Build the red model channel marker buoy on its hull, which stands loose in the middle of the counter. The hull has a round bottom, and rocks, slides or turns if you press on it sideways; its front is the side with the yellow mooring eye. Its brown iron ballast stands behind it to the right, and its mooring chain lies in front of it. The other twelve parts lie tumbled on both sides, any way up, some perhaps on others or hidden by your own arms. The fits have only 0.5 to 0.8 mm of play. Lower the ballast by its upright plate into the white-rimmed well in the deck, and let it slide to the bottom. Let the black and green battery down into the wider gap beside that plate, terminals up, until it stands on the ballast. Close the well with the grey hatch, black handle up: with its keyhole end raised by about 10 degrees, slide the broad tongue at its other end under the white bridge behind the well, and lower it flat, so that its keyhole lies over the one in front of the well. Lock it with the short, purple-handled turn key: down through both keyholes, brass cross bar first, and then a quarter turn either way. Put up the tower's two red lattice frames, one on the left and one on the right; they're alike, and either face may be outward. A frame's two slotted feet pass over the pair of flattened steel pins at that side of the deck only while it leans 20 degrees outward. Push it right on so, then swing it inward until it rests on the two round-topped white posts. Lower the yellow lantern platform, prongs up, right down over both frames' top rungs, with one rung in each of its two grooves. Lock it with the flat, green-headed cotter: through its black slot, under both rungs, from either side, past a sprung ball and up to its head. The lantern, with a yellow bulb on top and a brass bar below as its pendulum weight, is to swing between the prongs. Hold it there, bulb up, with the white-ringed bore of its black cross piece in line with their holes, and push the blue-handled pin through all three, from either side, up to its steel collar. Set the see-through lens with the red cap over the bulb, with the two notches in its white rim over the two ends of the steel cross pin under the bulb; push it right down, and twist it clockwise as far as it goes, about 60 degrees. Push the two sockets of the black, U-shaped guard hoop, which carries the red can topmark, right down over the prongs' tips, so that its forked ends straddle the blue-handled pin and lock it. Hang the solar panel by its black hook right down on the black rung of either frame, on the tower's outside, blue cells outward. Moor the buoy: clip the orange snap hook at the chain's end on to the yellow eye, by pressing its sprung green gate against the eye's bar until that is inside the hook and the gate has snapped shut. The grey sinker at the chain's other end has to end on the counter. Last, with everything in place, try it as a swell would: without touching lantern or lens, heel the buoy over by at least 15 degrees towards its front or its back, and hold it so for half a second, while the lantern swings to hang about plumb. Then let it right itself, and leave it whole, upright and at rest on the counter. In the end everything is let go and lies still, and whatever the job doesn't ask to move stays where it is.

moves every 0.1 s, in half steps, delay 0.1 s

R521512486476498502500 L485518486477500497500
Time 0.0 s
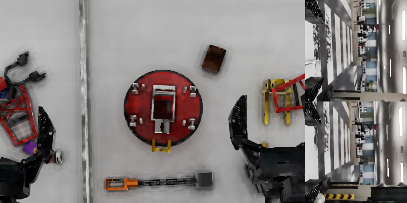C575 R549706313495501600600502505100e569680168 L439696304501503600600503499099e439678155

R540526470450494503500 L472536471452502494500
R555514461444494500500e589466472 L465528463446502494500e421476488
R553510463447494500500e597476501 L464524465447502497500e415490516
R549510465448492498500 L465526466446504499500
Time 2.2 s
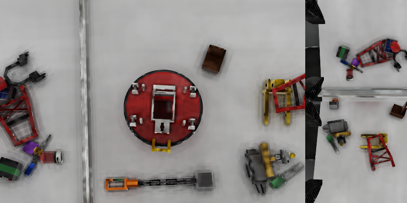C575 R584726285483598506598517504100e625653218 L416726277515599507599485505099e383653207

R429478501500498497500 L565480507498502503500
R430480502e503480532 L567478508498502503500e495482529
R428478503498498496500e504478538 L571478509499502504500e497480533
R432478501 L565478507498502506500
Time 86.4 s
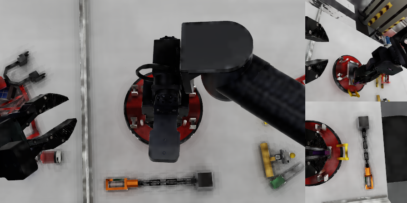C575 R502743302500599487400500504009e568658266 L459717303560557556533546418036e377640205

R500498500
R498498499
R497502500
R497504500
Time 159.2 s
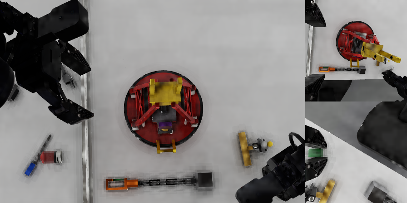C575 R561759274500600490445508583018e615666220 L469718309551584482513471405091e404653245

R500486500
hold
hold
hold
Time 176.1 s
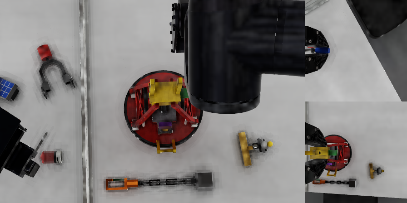C575 R515700313499600501506501400025e577603278 L431759282498600495411501545011e397651239

R551500496500526500505
R603498490497552500505
R620504488494564501508
R605508484496564502506
R596514483496564502509e569520472
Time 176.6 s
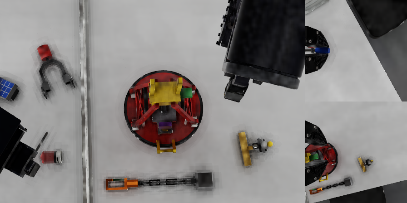C575 R537701311500600500465500406032e589608275 L431759282498600495411501545011e397651239

R595518484496564502506e567500468
R599520492498566499509
R597524488496568499506
R586528485496566499509
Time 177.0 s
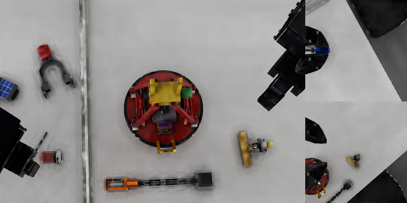C575 R554704308498600498427497432041e603611268 L431759282498600495411501545011e397651239

R583532483497564498507
R573534480496564499509
R567536478496564499506
R555540477497564500500
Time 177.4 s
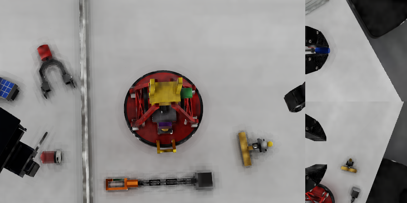C575 R568710306497600498404497473051e615613258 L431759282498600495411501545011e397651239

R548544473496564499500
R538546473494564501500
R529546475496562502500
R521548473496562499500
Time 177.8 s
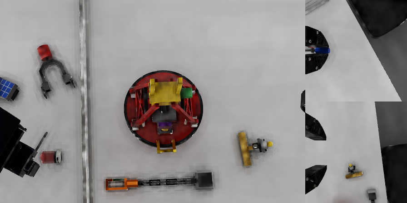C575 R576719303496600498402496521051e623617249 L431759282498600495411501545011e397651239

R511550473496562499500
R498552473494562501500
R492552474494562501500
R478552476494562501500
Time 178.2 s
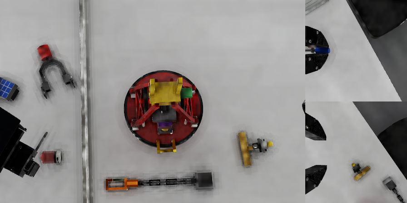C575 R577728300495600497422497563051e626621244 L431759282498600495411501545011e397651239

R470552477497562500500e496534499
R456554479497560500500e486540512
R443554479496560502500
R425556483496558502500
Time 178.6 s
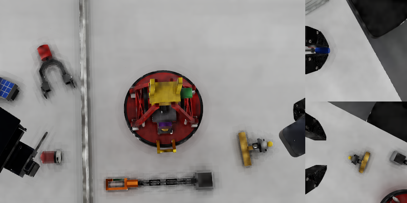C575 R570739297493600498460499592051e623628247 L431759282498600495411501545011e397651239

R412558486497560500500
R440534490497534500500
R478510493499506502500
R503500502
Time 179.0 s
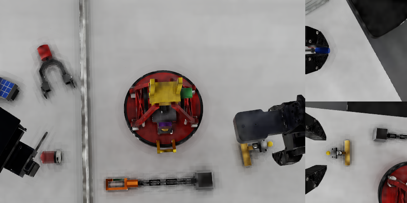C575 R559746295493600498485500599051e616636253 L431759282498600495411501545011e397651239

hold
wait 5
R490528500
R481556498
R480558493
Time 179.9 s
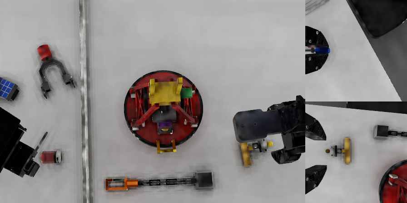C575 R557751296492600500485499599051e614638254 L431759282498600495411501545011e397651239

R489558492
R491562496
R495542494
R498528496
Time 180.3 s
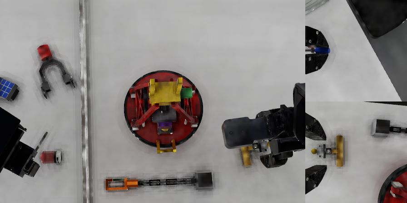C575 R556762295493600499485500599051e610644255 L431759282498600495411501545011e397651239

R498526499
R497518498
R500506497
R498502499499500502460
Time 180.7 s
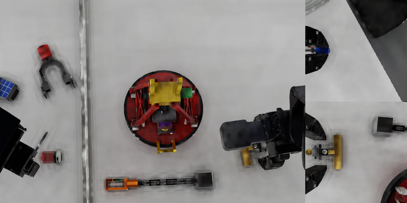C575 R556765295493600499485500599051e608646256 L431759282498600495411501545011e397651239

R498502499499500502460
R501500498498500499460
R501500498498500499471
R500500500500500500471
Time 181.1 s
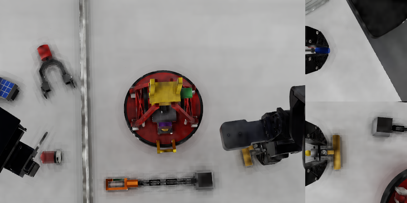C575 R555765295492600499485500599030e608645256 L431759282498600495411501545011e397651239

R498500499500500500471
R498490499
R498478499
R500452503
R502434504
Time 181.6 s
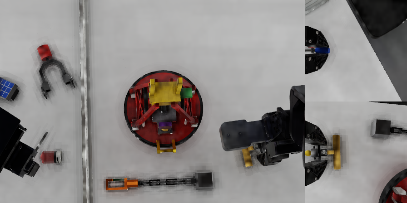C575 R556761294493600498485501599030e609644256 L431759282498600495411501545011e397651239

R498454506
R496482505
hold
hold
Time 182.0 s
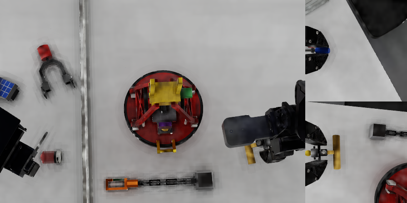C575 R555755294492600498485500599030e614638253 L431759282498600495411501545011e396650238

hold
R535472507514478501490 L509454512514522508490
R568444509529454505490 L519406522527544518490
R572432507532448504490 L547384538531552516490
R550434503530448503490 L558388549529548515490
R526428509534446505490 L565392557529544515490e517454548
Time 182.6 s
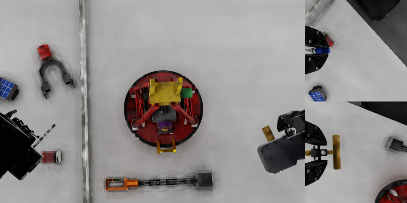C575 R567742297487598517451478584030e626629241 L436738289487598517431479569011e395645241

R520424513535448504490 L572396560529542515490e525448557
R505420516535448504490 L573402563532544517490
R495418519534448505490 L577408564532544517490
R485418524534448505490 L585422560534546518490
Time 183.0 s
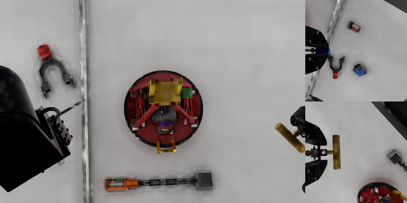C575 R568727299473591532425459551030e633622227 L451718301485589543457455579011e401637251

R478416529535448504490 L590432561537548518490e553458553
R468416529535448504490 L586468543537550518490e545470539
R461416528535448504490 L574492531538550519490
R451420528535448504490 L543512503519530512490
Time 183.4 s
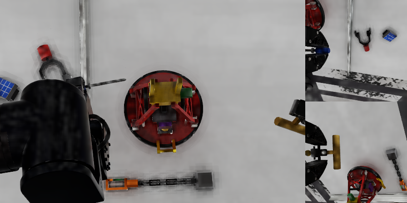C575 R561711303456581539414449508030e635619221 L468708313494571570491430571011e409632259

R447424527536448505490 L516510489502508504490
R438430526536448505490 Le508468513
R431436525535448504490 Le508456516
R423442522535446504490 L495498506
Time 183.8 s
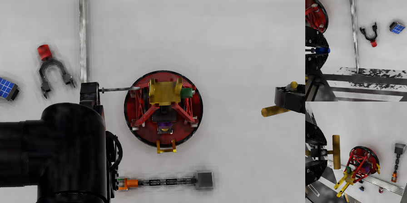C575 R548697308438568538422450462030e634618225 L470710312495571571495429570011e412631260

R419448521535446504490
R415458519535446504490 Le506466509
R413464519535446504490 Le509456512
R412476513534448505490e470526563 L496496505
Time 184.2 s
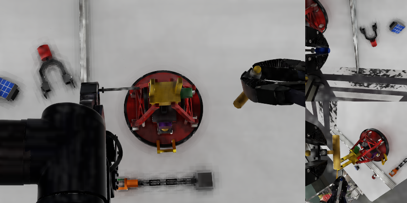C575 R531688311423558526447463424030e630619236 L470710312495570571495429570011e412627262

R410484512534448505490e464534563
R408502508532448504490
R408512505532446504490 Le508466509
R404530500532446504490 Le508466509
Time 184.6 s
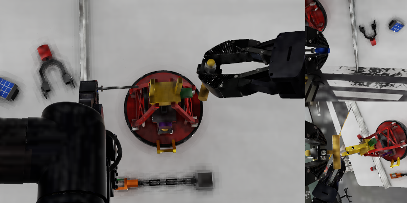C575 R512687312415551507483484403030e621624249 L470710312495571571495429570011e413624262

R403548499532448504490 L498498503
R440534497518470503490
R483514499504494501490
R503504502
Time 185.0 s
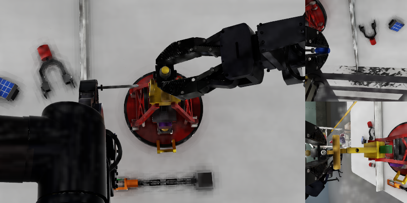C575 R500692312413550495505498400030e612629259 L470710312495570571495429570011e414621263

R500502500
hold
hold
hold
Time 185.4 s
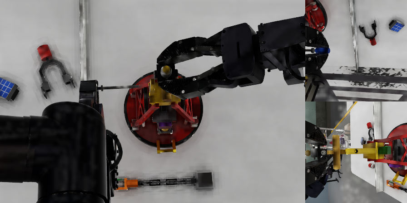C575 R500693312413550495505498400030e612630259 L470710312495570571495429570011e414621263

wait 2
R502514501499500502490 L501498498
R502530501498498503490 L504496498500500503490
R503540500495498504490 L506494499
R503540500 L506494502500498503490
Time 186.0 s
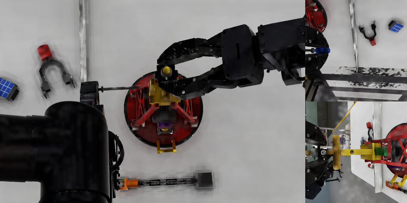C575 R500697312412548494506497400030e611632260 L471710312494570571496429570011e416620264

R503530500 L504494501e520480510
R500520497 L506492502500498503490e520476510
R500516497 L500492503
R500518497 L502494501502498504490
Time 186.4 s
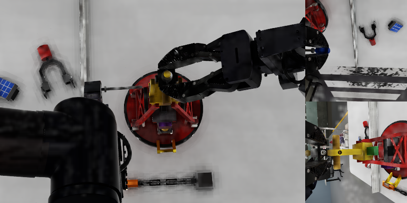C575 R501701312412547493506497400030e609634260 L472708312492570571496429570011e419618266

R498520499 L501496498
R498518499 L504496498499500504490
R498516499 Le515486506
R500516497 L503496502
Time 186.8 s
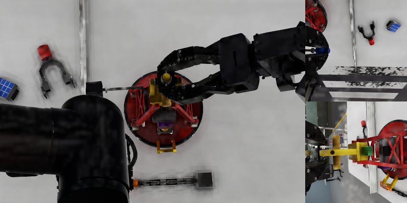C575 R501705312412548493506497400030e608636260 L472708311490570570497429570011e421617266

R498516499
R500518500
R500512500
R500506497
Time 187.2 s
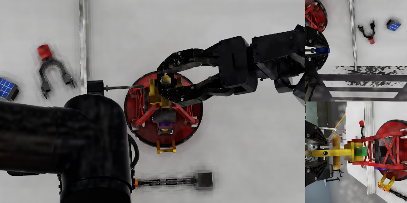C575 R501708313412548493505496400030e607637260 L472708311490570571498429570011e422616267

hold
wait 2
R500502497500500500490
R500502497501502498490
hold
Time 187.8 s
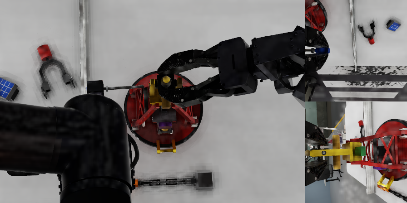C575 R500708312412548494505497400030e607638260 L472708311490570570497429570011e422616267

hold
hold
hold
hold
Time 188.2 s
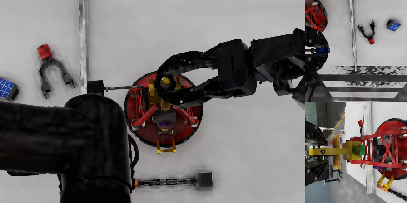C575 R500708312413548494505497400030e608637260 L472708311490570570497429570011e422616267

hold
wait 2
L504504501501500496490
L508508503500500493490
L504510498
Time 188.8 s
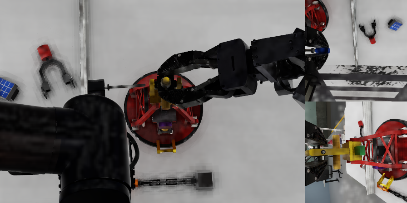C575 R500708312413548494505497400030e608637260 L473708312491570571496429570011e422616267

L506506499
L508504499
L510502500
L508502499
